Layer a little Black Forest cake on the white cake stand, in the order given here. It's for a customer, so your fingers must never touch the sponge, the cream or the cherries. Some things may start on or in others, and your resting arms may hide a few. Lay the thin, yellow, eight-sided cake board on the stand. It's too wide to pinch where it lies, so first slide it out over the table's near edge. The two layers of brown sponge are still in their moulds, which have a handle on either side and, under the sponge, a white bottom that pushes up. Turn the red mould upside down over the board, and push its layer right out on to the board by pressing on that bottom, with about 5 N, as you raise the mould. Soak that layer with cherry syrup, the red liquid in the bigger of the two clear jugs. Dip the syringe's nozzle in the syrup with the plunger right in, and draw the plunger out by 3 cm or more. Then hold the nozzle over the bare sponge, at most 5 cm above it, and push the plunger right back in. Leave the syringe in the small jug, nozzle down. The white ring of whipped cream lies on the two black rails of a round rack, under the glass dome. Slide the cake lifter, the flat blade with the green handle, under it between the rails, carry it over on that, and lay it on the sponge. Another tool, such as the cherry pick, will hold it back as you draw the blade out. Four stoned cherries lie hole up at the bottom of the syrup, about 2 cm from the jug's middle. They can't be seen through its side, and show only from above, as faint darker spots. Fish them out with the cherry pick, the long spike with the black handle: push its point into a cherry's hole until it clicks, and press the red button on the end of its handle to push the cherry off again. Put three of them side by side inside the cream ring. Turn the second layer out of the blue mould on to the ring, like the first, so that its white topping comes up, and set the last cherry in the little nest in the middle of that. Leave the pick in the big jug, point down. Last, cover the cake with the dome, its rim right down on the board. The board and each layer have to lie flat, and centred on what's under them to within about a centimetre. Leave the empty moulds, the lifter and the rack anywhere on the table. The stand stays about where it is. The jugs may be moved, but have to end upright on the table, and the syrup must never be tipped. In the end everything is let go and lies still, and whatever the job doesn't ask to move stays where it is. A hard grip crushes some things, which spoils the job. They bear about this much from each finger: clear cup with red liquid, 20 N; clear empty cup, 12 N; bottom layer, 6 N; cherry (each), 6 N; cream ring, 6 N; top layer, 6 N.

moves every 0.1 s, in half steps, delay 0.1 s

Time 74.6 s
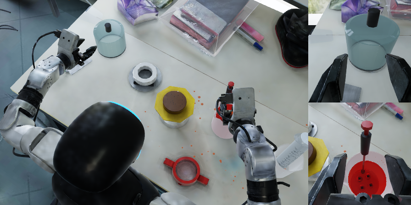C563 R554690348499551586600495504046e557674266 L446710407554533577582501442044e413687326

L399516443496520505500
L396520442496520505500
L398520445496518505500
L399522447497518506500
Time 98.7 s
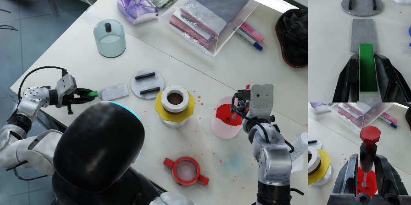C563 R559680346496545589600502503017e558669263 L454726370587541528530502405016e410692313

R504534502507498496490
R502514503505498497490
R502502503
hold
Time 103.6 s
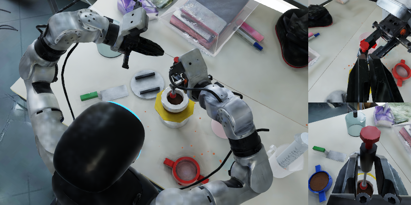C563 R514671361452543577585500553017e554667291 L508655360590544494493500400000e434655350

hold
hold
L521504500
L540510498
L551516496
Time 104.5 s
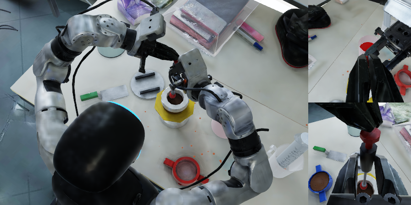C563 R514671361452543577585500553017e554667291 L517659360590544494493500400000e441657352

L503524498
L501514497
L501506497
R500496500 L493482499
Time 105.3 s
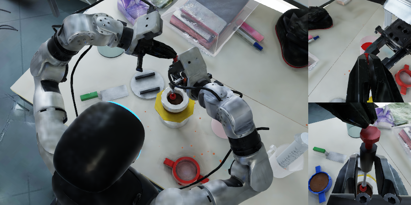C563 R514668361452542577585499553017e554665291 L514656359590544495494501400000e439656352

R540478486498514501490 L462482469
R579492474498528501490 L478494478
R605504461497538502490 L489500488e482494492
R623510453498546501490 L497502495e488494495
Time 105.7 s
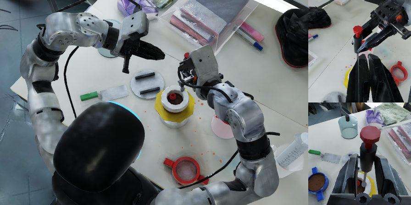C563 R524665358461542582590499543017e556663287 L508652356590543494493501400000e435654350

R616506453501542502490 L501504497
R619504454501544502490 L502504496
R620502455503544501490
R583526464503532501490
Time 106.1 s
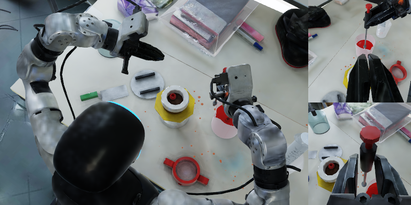C563 R548668349489544589599500513017e558665271 L508652355590544494493501400000e434653349

R551552473503522501490e493546456
R519564485505510497490e490558466
R506566490507504496490
R501556493506502494490
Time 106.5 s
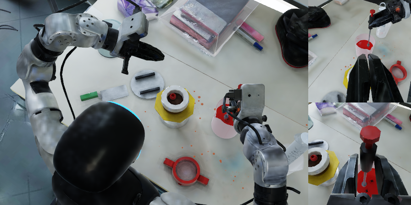C563 R554678345495544590600502504017e558671264 L508652355590544494493501400000e434653349

R497548495
R501524497
R501510497
R503502498
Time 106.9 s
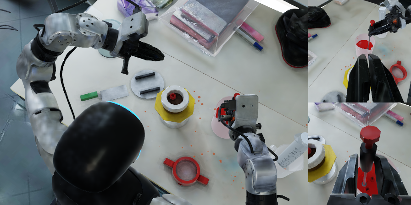C563 R553686345496542591600501504017e556677261 L508652355590544494493501400000e434653349

R502506496
R502506496
R502506496
R501504497
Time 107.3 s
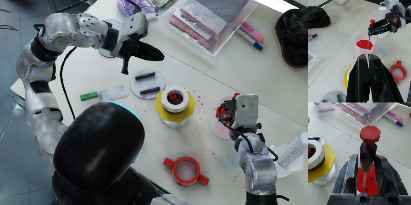C563 R553686344496541591600500504017e556677261 L508652355590544494493501400000e434653349

R501502497
hold
R509510500
R517516502
R517512502
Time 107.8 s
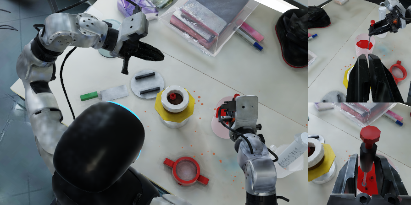C563 R554686344496542591600500504017e556677260 L508652355590544494493501400000e434653349

R508508502
R501512502
R501520502
R501524502
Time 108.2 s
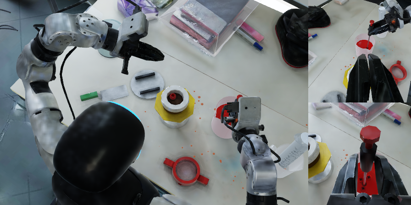C563 R555688344497542591600500504017e555678260 L508652355590544494493501400000e434653349

R499524503
R498524501
R498524501
R498522501
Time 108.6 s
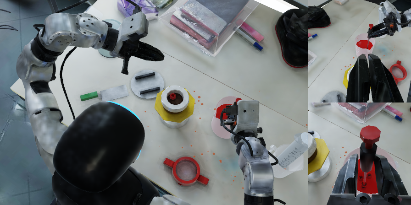C563 R556693344497542591600500503017e554680259 L508652355590544494493501400000e434653349

R498518504
R499520503
R498520501
R497516499
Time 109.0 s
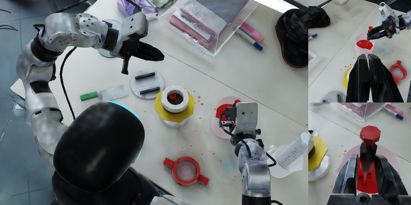C563 R556696344497542591600500503017e554682259 L508652355590544494493501400000e434653349

R498508501
R498506501
R497506499
R497486499
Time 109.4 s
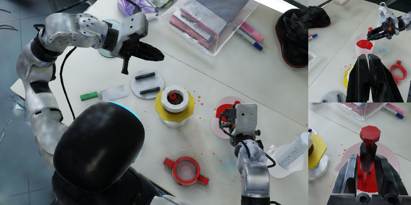C563 R556696345497541591600500503017e554682258 L508652355590544494493501400000e434653349

R497466499
R497436502
R496416505
R498398504
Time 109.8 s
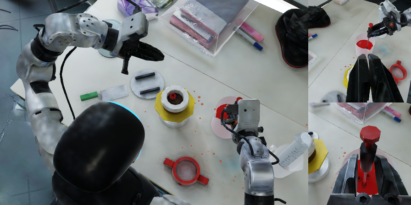C563 R556689345497542591600498504017e555678260 L508652355590544494493501400000e434653349

R500388504
R490386506496496505490
R477396508495492507490
R436450513491478508490
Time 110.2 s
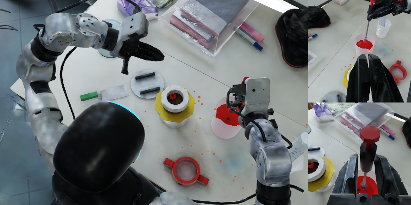C563 R554664347495539592600497507017e558667268 L508652355590544494493501400000e434653349

R404494517490466506490
R379516522493456504490
R371512525496454500490
R371508525497454499490
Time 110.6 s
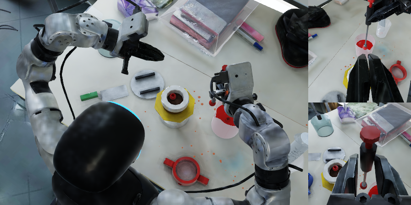C563 R539663351477542588597500525017e558663276 L508652355590544494493501400000e434653349

R376508524497456499490
R402512518497466499490
R424514516497472499490
R458520510499484498490
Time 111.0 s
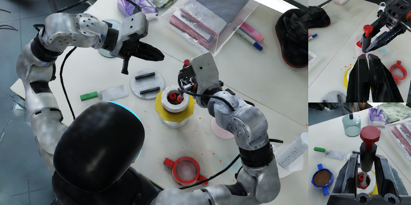C563 R519665354456543579587501549017e556664287 L508652355590544494493501400000e434653349

R477526508502492499490
R493530504
R495530503
R495514503
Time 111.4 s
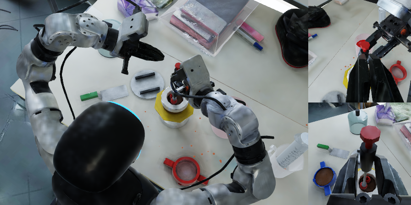C563 R515670355452543577585501553017e555667288 L508652355590544494493501400000e434653349

R495504503
R497498502
R496498500
R496498500
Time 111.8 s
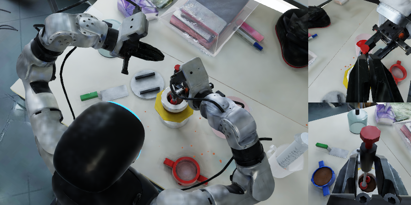C563 R515672355452543577585500553017e555669288 L508652355590544494493501400000e434653349

R496498500
R497498502
hold
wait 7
L520510498
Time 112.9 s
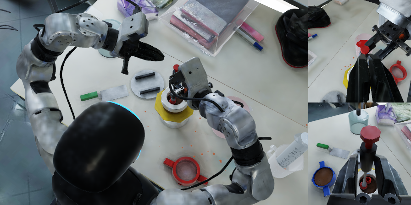C563 R514671355452542577585500553017e555669288 L508652355590544494493501400000e434653350

L539520496
L552530494
L552532494
L535530496
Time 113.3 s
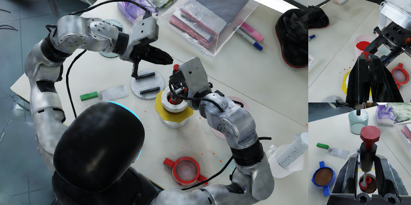C563 R514671355452542577585500553017e555669288 L514656355590544494493500400000e437655351

L517526497
L504524500
L503524498
L503514501
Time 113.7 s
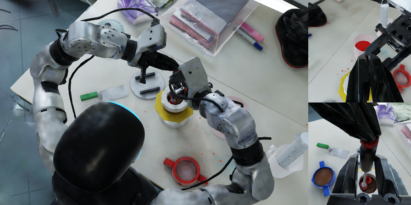C563 R514671356452543577585500553017e555669288 L518661354590544493493499400000e439658352

L501508502
R500496500 L492490502
R500492500 L488472502
R500478500 L479456507
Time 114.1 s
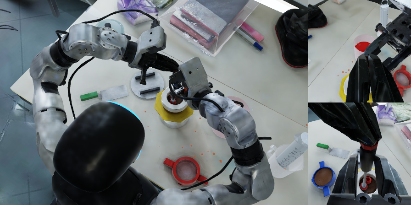C563 R514671356452542577585500553017e555669288 L517661354590543494493501400000e439658352

R502468499 L476448511
R520470495498506501490 L474460519
R542478492497514502490 L478474526
R583492488497528502490 L487492521
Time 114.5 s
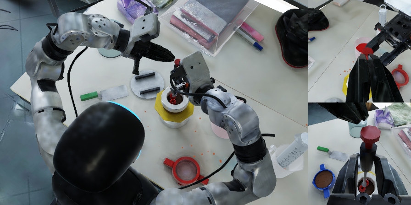C563 R516666356453542578586499552017e555665288 L514653356590543493492500400000e438653351

R608500485498538501490 L495494512
R630506482498546501490 L500496504
R630508482500546500490 L499496503
R631506483503546501490 L501496502
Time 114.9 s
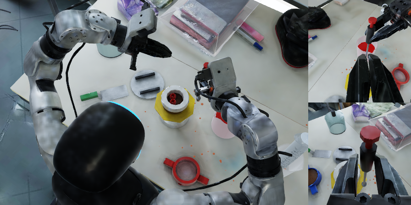C563 R534666353472543586595500531017e558665280 L512653358590544493493500400000e438653351

R634508484503546501490
R599530492502534499490
R568554498502524499490
R532572505502512499490
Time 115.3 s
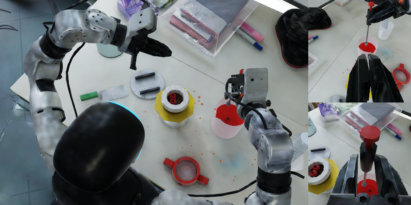C563 R555671351493543590600501507017e558667272 L512652358590544494493500400000e438652351

R514572508
R505560509
R502554508
R500530504
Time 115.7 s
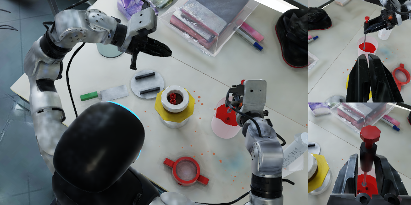C563 R557684352497542591600501503017e557674269 L512652358590544494493500400000e438652351

R500512500
R501504497
R500504496
R501504497
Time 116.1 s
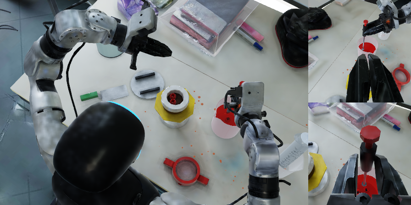C563 R557685353497541591600501503017e557676269 L513652358590544494493501400000e438652351

R500506496
R501504497
hold
hold
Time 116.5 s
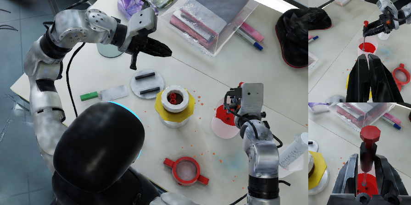C563 R557686352497542591600500503017e557676268 L513652358590544494493501400000e438652351

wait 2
R507504501
R512510500
R512518500
R509524500
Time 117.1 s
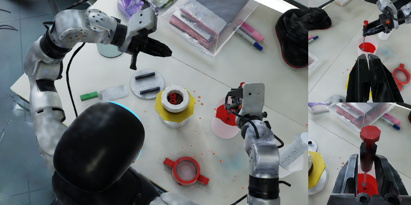C563 R558687352497542591600500504017e557676268 L513652358590544494493501400000e438652351

R505524502
R501526502
R501526502
R498524501
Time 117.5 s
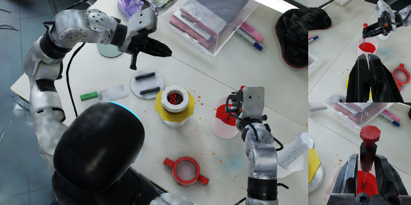C563 R559691352497542591600500503017e556678267 L513652358590544494493501400000e438652351

R498522501
R498520501
R498520501
R499520503
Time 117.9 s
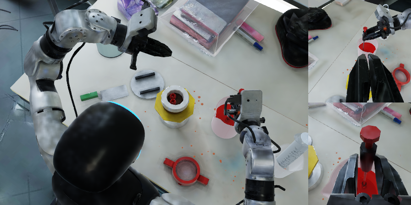C563 R559695352497542591600500503017e556680267 L513652358590544494493501400000e438652351

R500516500
R500510500
R500506500
R499506498
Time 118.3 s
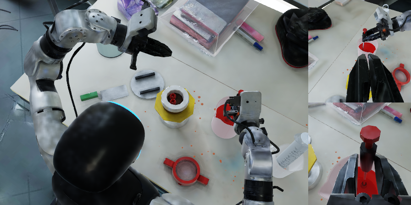C563 R559696353497542591600500503017e555681266 L513652358590544494493501400000e438652351

R497486499
R497468499
R496438498
R495418496
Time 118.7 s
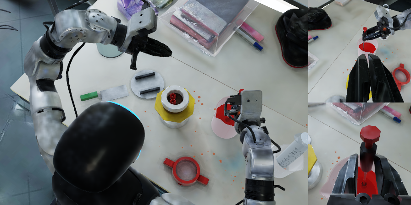C563 R560692353498542591600499503017e556678267 L513652358590544494493501400000e438652351

R493400492
R491390489
R482386489498496504490
R475392489496494505490
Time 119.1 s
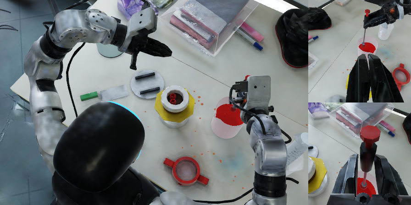C563 R559674352498541591600498504017e558670270 L513652358590544494493501400000e438652351

R438438500494478506490
R405480510493464504490
R383512520493456504490
R372510522497452502490
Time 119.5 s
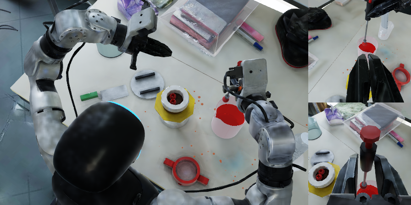C563 R548662353485541590599499517017e558663277 L513652358590544494493501400000e438652351

R377508522498452501490
R378508521497454499490
R402510518499464498490
R428514515499474498490
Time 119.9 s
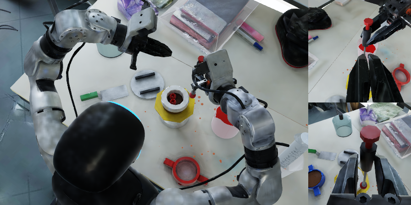C563 R526664357459542581589500545017e556664285 L513652358590544494493501400000e438652351

R461522508499484498490
R480526505500492500490
R493530504
R495532503
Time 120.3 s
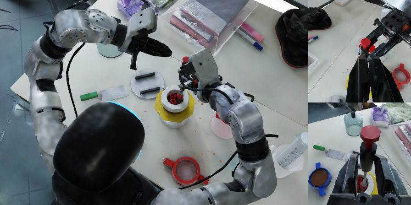C563 R519668358453543577585500553017e555666289 L513652358590544494493501400000e438652351

R495516503
R494504501
R494498501
R496500500
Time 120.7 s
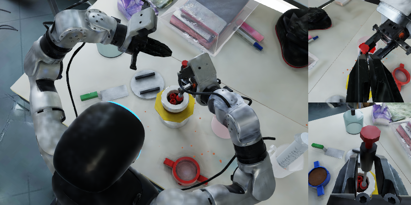C563 R519671358452543577585500553017e555668288 L513652358590544494493501400000e438652351

hold
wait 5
L520510498
L541520495
L550528495
